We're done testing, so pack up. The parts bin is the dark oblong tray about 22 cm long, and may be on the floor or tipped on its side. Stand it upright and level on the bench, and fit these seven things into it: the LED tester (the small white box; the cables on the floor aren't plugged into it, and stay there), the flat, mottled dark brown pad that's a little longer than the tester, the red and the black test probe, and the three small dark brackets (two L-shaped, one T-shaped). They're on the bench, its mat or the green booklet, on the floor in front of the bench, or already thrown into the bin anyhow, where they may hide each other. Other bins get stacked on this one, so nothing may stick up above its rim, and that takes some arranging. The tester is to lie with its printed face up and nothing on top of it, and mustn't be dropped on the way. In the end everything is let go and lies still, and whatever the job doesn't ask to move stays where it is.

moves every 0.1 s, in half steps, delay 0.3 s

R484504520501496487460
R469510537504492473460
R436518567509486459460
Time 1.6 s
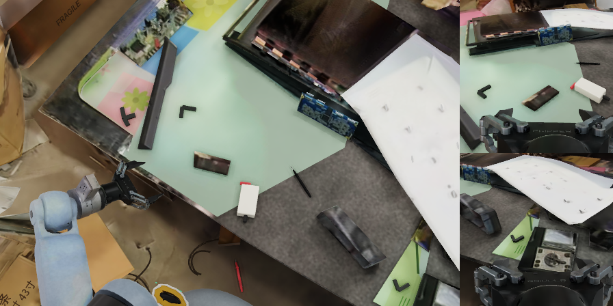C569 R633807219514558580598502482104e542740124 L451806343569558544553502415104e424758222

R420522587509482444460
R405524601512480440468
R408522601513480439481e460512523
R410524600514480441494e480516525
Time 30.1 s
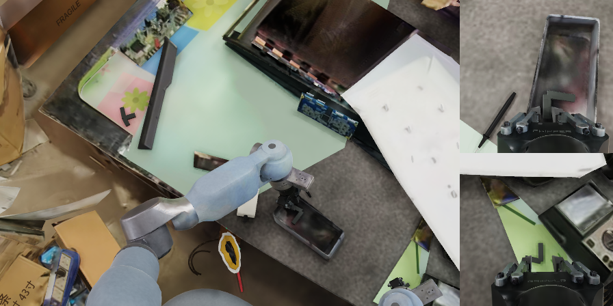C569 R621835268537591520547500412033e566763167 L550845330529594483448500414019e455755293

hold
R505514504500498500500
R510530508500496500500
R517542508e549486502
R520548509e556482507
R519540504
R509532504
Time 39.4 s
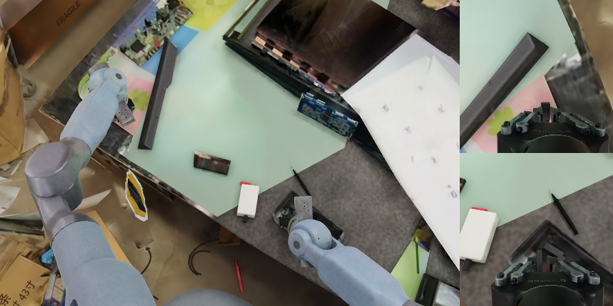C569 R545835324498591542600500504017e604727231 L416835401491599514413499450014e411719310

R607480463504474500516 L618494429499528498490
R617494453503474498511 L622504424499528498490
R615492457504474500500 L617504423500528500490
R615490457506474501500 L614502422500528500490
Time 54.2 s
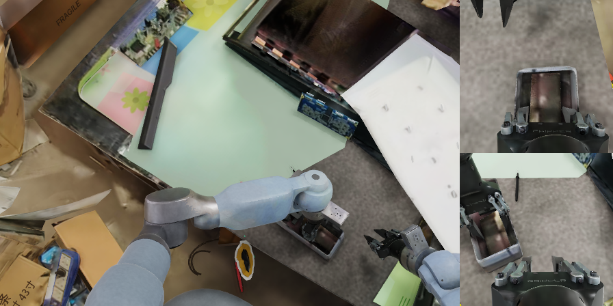C569 R598824305476587544588499548032e628699205 L566845309520597483436500423055e465751299

hold
L495482503
L491464508
L490446511
L493436514
R477502520497498499493 L460440500504510500500
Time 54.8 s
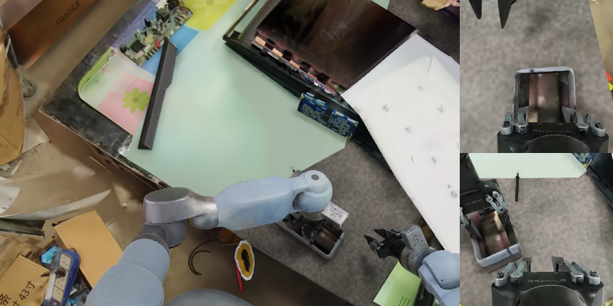C569 R598824305476587544588499548032e628699205 L564842309519597483436500423055e463750300

R453506542497498499493 L423450483508520502500
R420506572497500499495 L391478460512530504474
R410512581493500497500 L381500443515536505474
R396510590495498496500 L374508433513538506483
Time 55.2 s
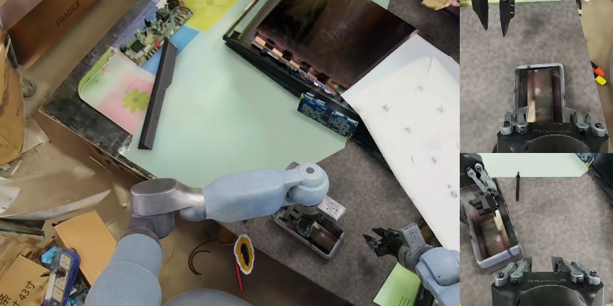C569 R593824310476587543587500549027e625701211 L555830310518597485431502427055e453746304

R404510592495500496500e443542589 L374506433512538504500
R414526584494502499500e433546585 L376506437512538504500
R424538582496502498500 L374508436513538506500
R458548553 L385534438512538504500e420474475
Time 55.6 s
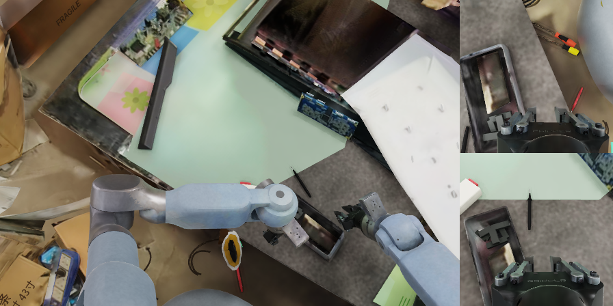C569 R573827327478590538587500549026e616707228 L530831300511599493415506448030e433741305

R484546534 L393560440512538504500e433484469
R508530512 L429598455506520506500
R507510503 L463624472498506504500
R504502500 L490638492
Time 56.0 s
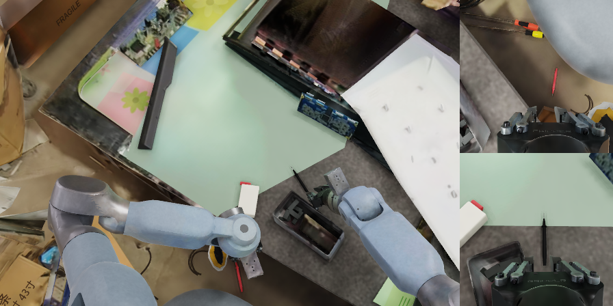C569 R561835339479590537587500549026e605714241 L507838290508600502404509474030e418737301

L493642500
Re499484510 L498642501
Re499482513 L496644505e557562452
R505498504 L496642505e564562447
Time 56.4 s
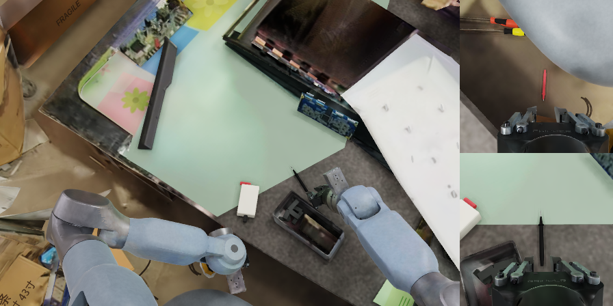C569 R561836340479591537587500549026e603716243 L505863286508600501403508477030e421744295

R504498502 L495642503
L494620509
L489600509502498506500
L490564506
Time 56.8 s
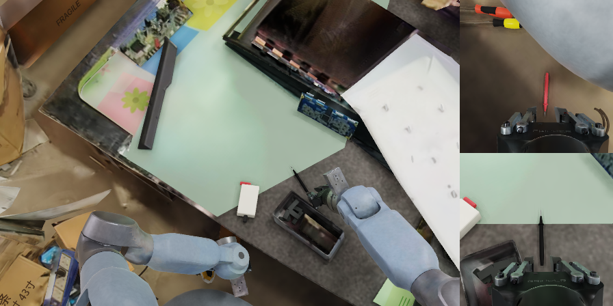C569 R561836340480591537587500549026e602714244 L508892286509600501403509477030e433755286

L493536507
L495516510
Re499492506 L497506507
Re499492506
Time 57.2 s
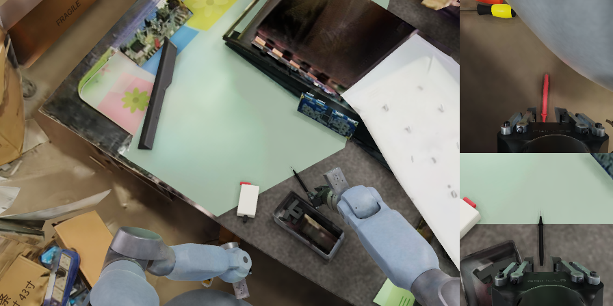C569 R561836340480591537587500549026e602714244 L507906286506600501403506477030e444761281

hold
hold
hold
hold
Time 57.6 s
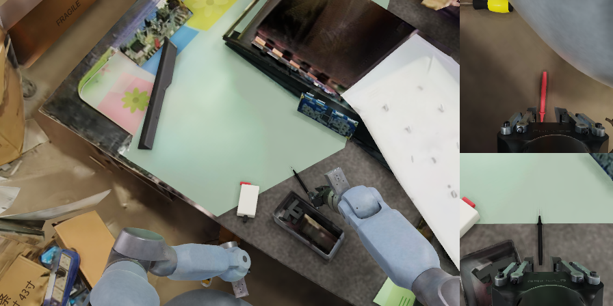C569 R562836340480591537587500549026e602713245 L507907287506600501403506476030e445761280

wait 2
R494514506500500500494
R490528514500502500494
R489546516
R495554518
R502546515
R508534512
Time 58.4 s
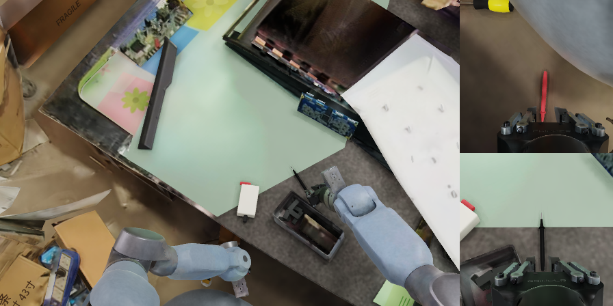C569 R559841342479590537588500548020e598716247 L507907287506600501403506477030e445761281

R509518506499500498480
R507508500500500500480
R507502500500500500490e504510491
R505502497500500500492
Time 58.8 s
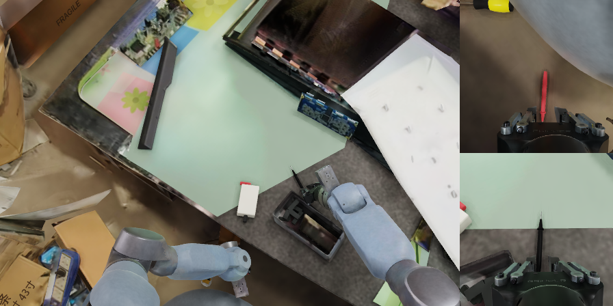C569 R558847345479591537587500548011e591721249 L507907287506600501403506477030e445761281

R503502498500502500492
R503502498500502500492
hold
hold
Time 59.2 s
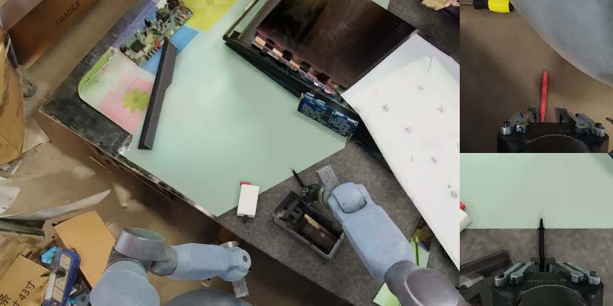C569 R559847345480590538587500549009e591722249 L507907287506600501403506477030e445761281

R503502498
R503502498
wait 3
R501476497
R501452497
R497426507
R492418505
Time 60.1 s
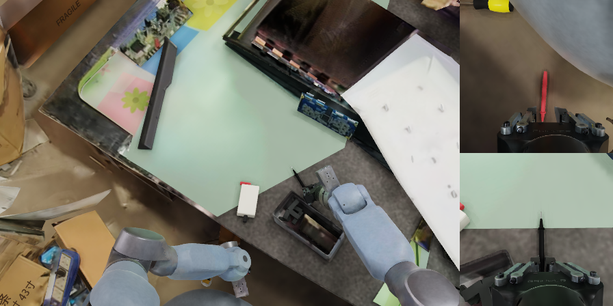C569 R559847344480591537588500548009e593721248 L507907287506600501403506477030e445761281

R502428477508490490492
R514440448516482480492
R519470407523470473492
R520490387529464467492
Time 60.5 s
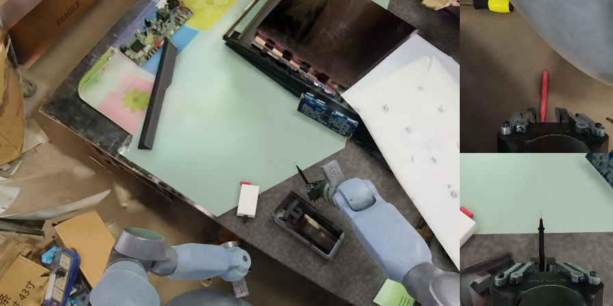C569 R561832344483590540587495549009e603713243 L507907287506600501403506477030e445761281

R518504384526464467492
R513506394524466468492
R510510430518476476492
R505522449510486486492
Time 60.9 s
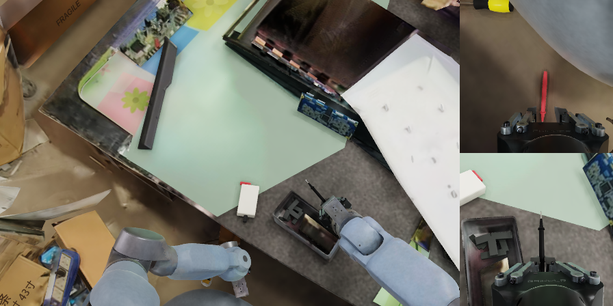C569 R570829324494584554570464562009e615707231 L507907287506600501403506477030e445761281

R501512480506492494492
R500506488
hold
R499498503
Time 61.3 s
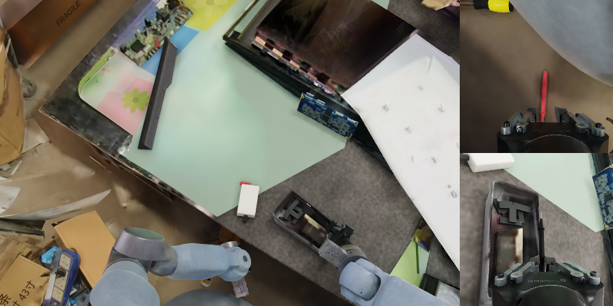C569 R572832314497579562556450566009e619706224 L507907287506600501403506477030e445761281

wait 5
R502508506
R504516510
R507536500
R512552492
R511550488
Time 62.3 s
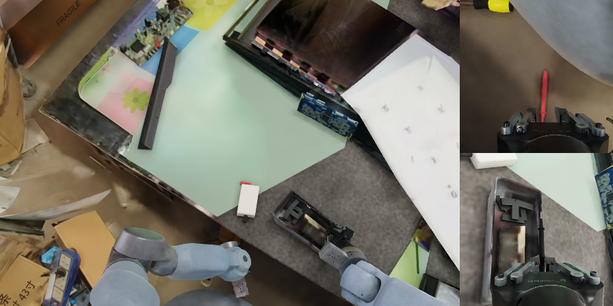C569 R572832315497578562556450566009e619708225 L507907287506600501403506477030e445761281

R509536492
R502516496500502500514e497518492
R501506497500502500505e501510490
hold
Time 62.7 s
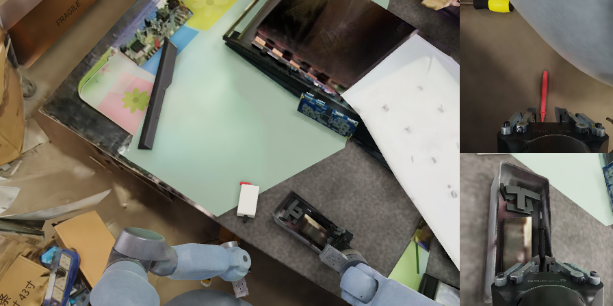C569 R574841314497578562556450566009e617712225 L507907287506600501403506477030e445761281

hold
hold
hold
L502504499500498500489
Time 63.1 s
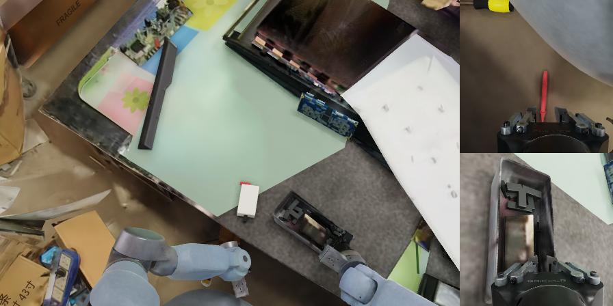C569 R574842314497578562556450566014e617713224 L507907287506600501403506477030e445761281

L502508499500498500489
L502512499500500500492
L498510501
L499510503
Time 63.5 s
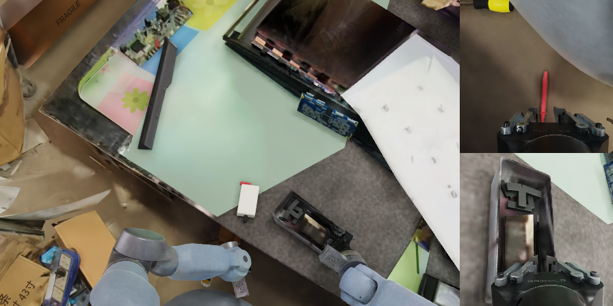C569 R574842314497578562556450565014e617713224 L507907287506600501403506476021e446761280

L499510503
L500512500
L498510501
L498508501
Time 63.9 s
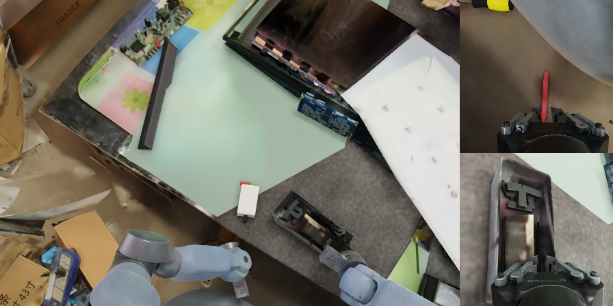C569 R574842314497578562556450565014e617713224 L507910287506600501403506476019e448762279

L499510503500498500500
L501512502
L498510501
L499508503
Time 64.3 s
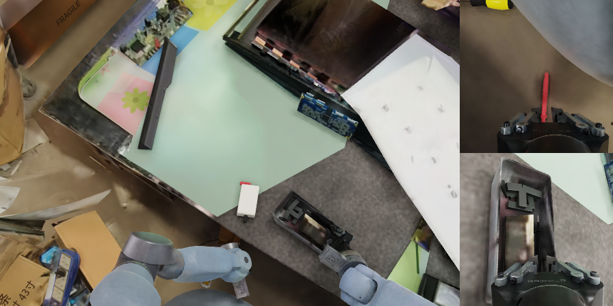C569 R574842314497578562556450565014e617713224 L507912287506600501403506476019e450762278

L499510503
L501512502
L499510503
L499510503
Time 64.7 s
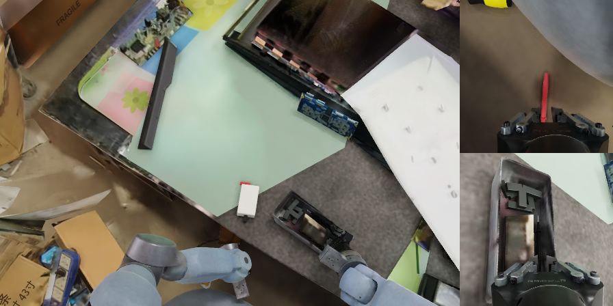C569 R574842314497578562556450566014e617713224 L508914286506600501403506476019e452763277

L499510503
L501510502
L499508503
L499510503
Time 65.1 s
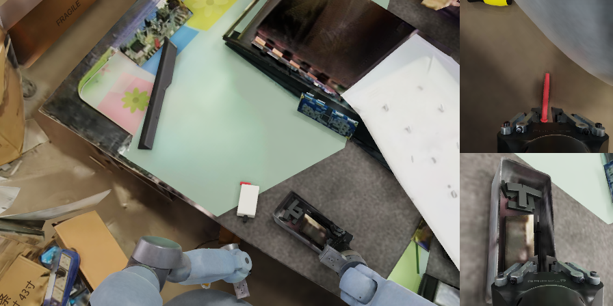C569 R574842314497578562556450566014e617713224 L508916286506600501403507476019e455764276

L499512503500498500500
L498512501
L497508502
L498506504
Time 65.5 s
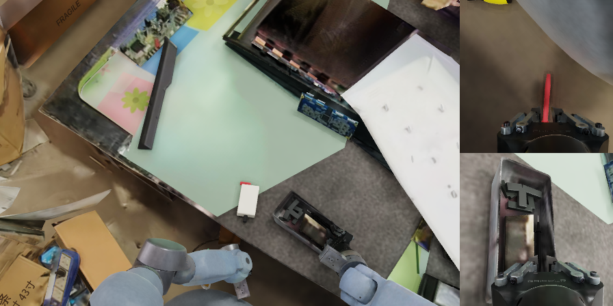C569 R574842314497578562556450566014e617713224 L508918286507600501403507475019e458764275

L499504503
L501504502
L500506500
L499506503
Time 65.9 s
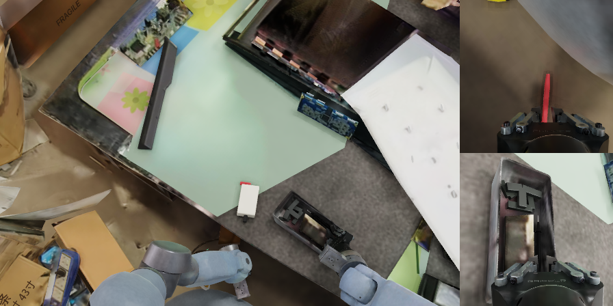C569 R574842314497578562556450566014e617713224 L508919287506600501403506475019e461764273

L499504503
L498504504
L498504501
L498504501
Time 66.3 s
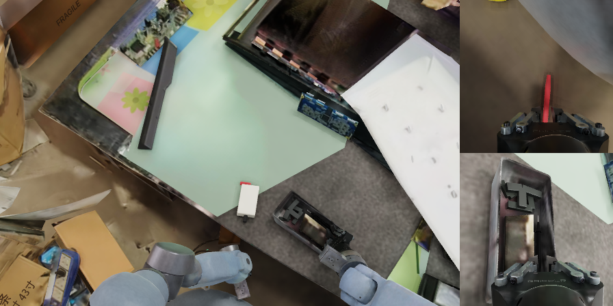C569 R574842314497578562556450566014e617713224 L508920287506600501403506475019e463765273

L500500500
hold
L500498500
L496498498
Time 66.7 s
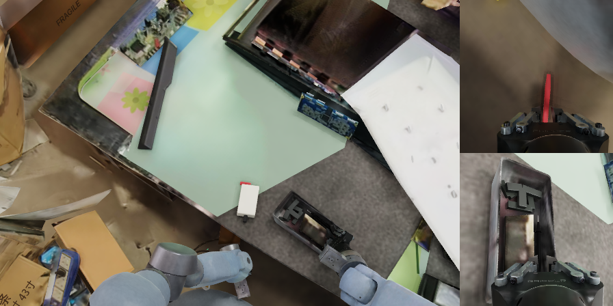C569 R574842314497578562556450566014e617713224 L508921287506600501403506475019e464765272

L494500499
L494502499
L496502498498500501481
L496500498498500501481
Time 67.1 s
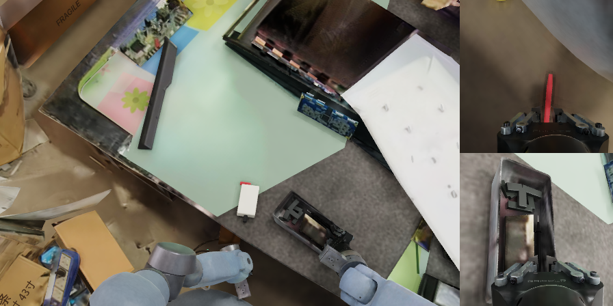C569 R574842314497578562556450566014e617713224 L509920287507600501403507475019e463765273

L500500500500500500490
L500500500500500500490
L498500501500500500490
hold
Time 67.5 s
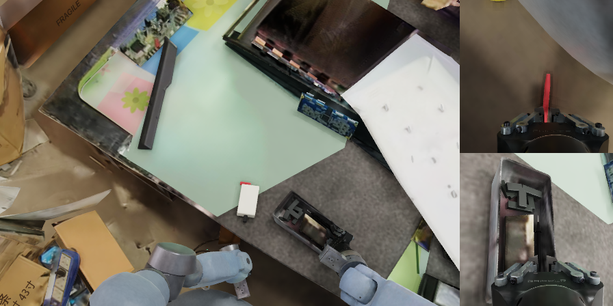C569 R574842314497578562556450566014e617712224 L508920286506600500403506475010e463764273

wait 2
R492464505 L498488501
R486430511 L498476501
R516412499 L499454498
R553420471 L502438492
R595444444500500500540e548444405 L506422491
R604456433501498502540e543452389 L507412488
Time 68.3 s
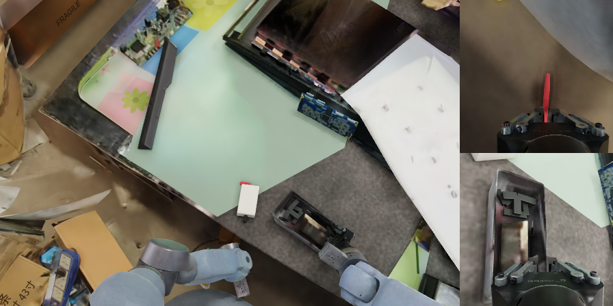C569 R574831314497578562557450566014e621707219 L507916287505600501403505475010e455763276

R607466434500502500540 L504390491
R600468441500502500532 L502370492
R565476461500500500520 L506362491
R547486473499500498510e505490452 L508360490
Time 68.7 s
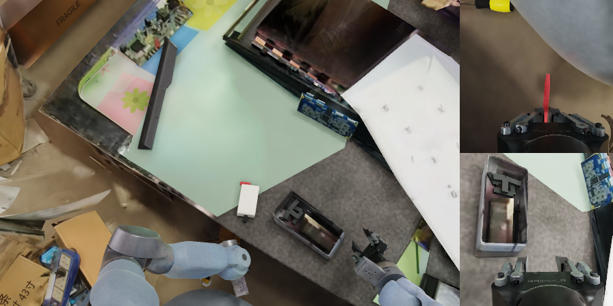C569 R596821301498578562557450565056e628696203 L505898287505600501403505475010e438757284

R513492491e502502473 L505360492
R506498498 L503360498e441454519
L503360498e446456516
L502362496
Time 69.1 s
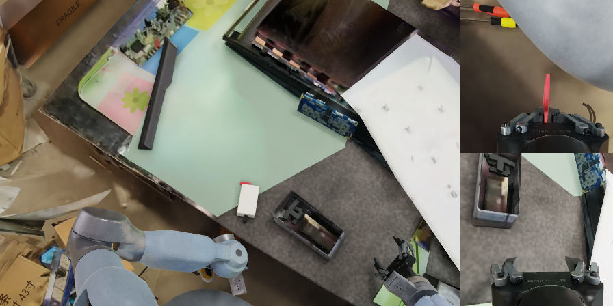C569 R606818295498578562556450566076e631691193 L503871286505600501403505475010e422748291

L507364500
L517362508
L560394523487482501490
L596430538471464507490
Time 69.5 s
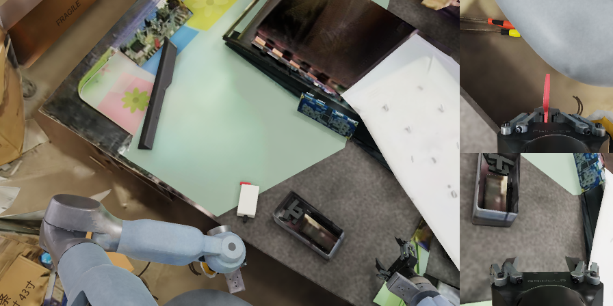C569 R606818295497578562556450566076e631691192 L501844286505600500403505475010e415740296

L625466562469458508490
L626492571469456510490
L623502566475458516490e647512544
L622504569482460521490e657490549
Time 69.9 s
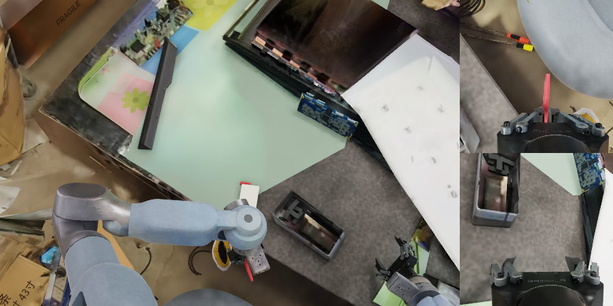C569 R606818295497578562556450566076e631691192 L517828291502598483410494457010e427740302

L616504566486464523490
L611506559486462523490
L578512545490470518491
L549518533493480514491
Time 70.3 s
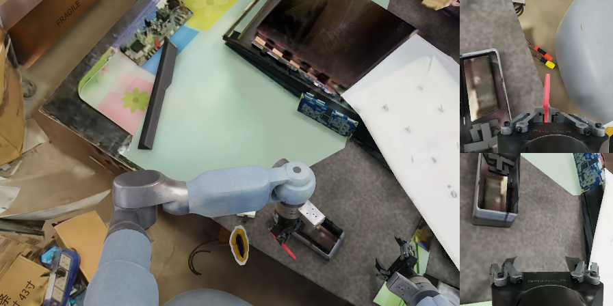C569 R606818295497578562556450566076e631691192 L543828301497594466427475436010e456742308

L517516515495490508491e543478508
L502506506e512484511
L494502509
L498502504
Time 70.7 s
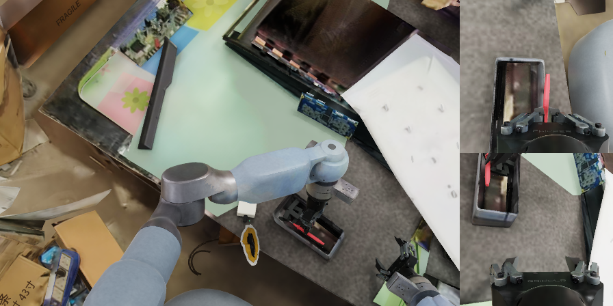C569 R606818295497578562556450566076e631691192 L556830306495591459440464428010e476739310

hold
hold
hold
hold
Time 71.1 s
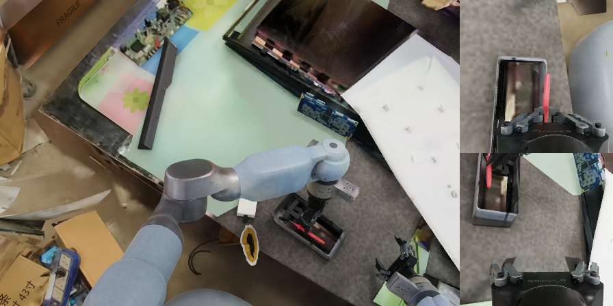C569 R606818295497578562556450566076e631691192 L555831308494591460441464428010e477737310

L501506497
L504514495500504500491
L509538487
L512560485e537498488
L503556486e532494494
L496538500
L499514503501500502514
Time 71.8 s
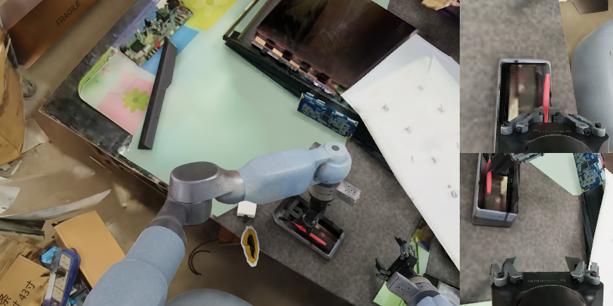C569 R606818295497578562556450566076e631691192 L558837305495591459439465429010e480738309

L502504499500500500505
hold
Le503490508
Le503490508
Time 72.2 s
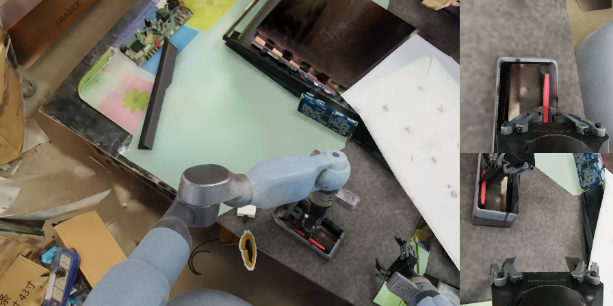C569 R606818295497578562556450566076e631691192 L558842305493591460439464429017e484737308

L494500506
L495500503
hold
hold
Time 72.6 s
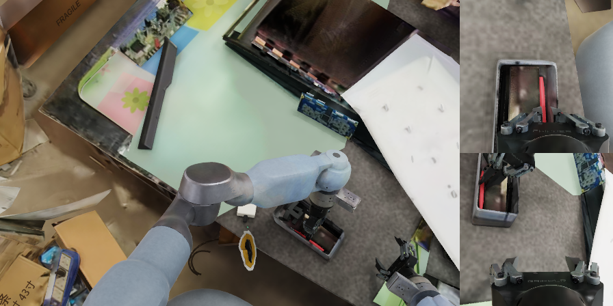C569 R606818295497578562556450566076e631691192 L558842305493591460439464429015e484736309

hold
L493466507
L486432511
L469430529508516497500
L456442535515530493500e445448552
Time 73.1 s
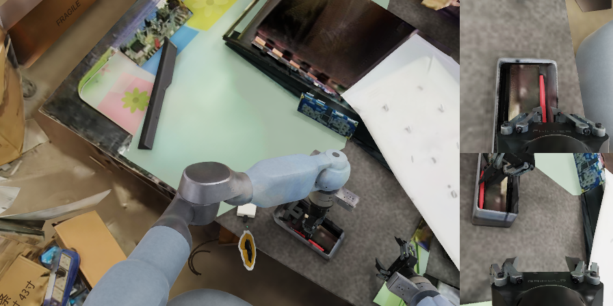C569 R606818295497578562556450566076e631691192 L557840305493591460440464429014e481734311

L431470544523546492540e434444552
L415490557532560491540
L411498550532562491540
L413498546530562491531
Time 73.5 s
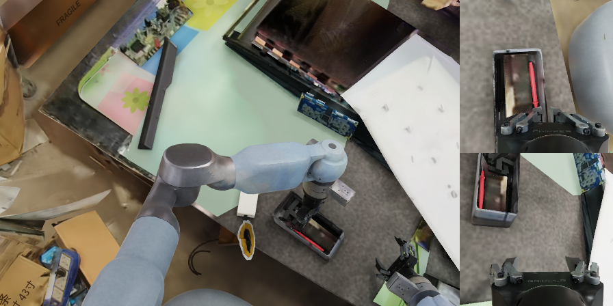C569 R606818295497578562556450566076e631691192 L547829314490595472426474438025e470727319

L414496548530562491519
L413496546530562491509e406444517
L424502537530560491500e414452510
L433508533528556492500
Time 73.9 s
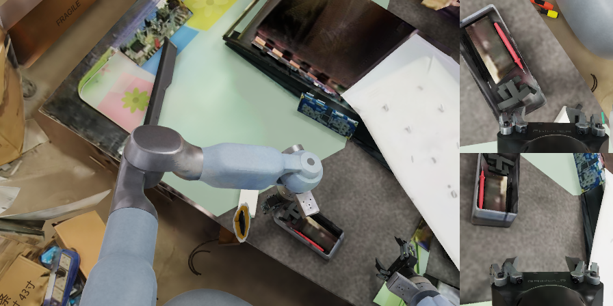C569 R606818295497578562556450566076e631691192 L529829327490600501404491474074e453718325

L458520515518542495500
L473528510512528497500
L492518503505514497500
L488510496
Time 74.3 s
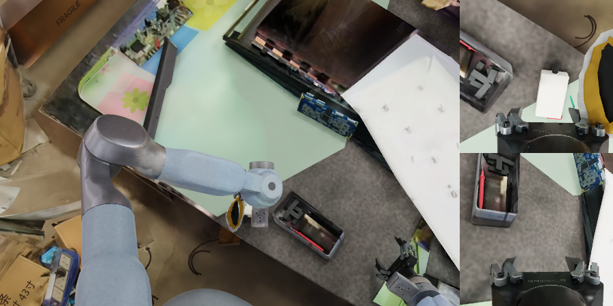C569 R606818295497578562556450566076e631691192 L516831336501597523401498511075e439711326

hold
hold
hold
L501516502
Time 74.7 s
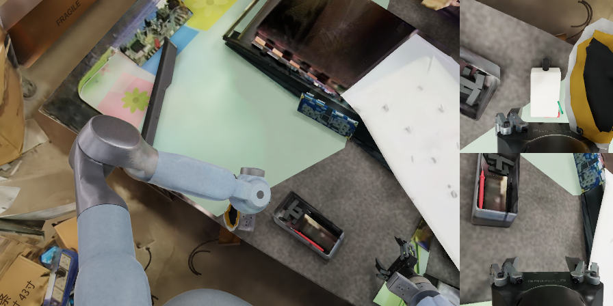C569 R606818295497578562556450566076e631691192 L515833336504597525401499517075e437711326

L503532505500502500500
L502546511
L499554513
L496546512
L495534510
L498518508501500502462
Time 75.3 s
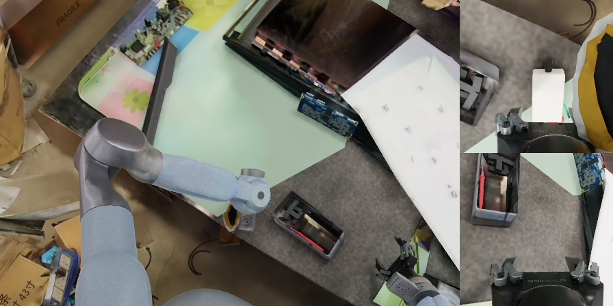C569 R606818295497578562556450566076e631691192 L516841338505597525402500518075e439714325

L499506503501500502462
L500502500500500500473
L500500500500500500486
L500500500500500500485
